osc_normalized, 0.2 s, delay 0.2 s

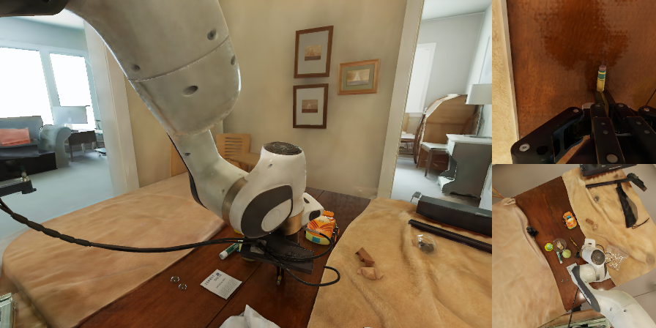R 583 -127 21, 22 14 -97, -48 88 2, 6. Camera 186 -444 440, 64 72 -27, 75 -66 0

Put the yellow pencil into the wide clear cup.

[0.001, -0.001, 0.176, -0.144, 0.137, 0.094, 1.00]
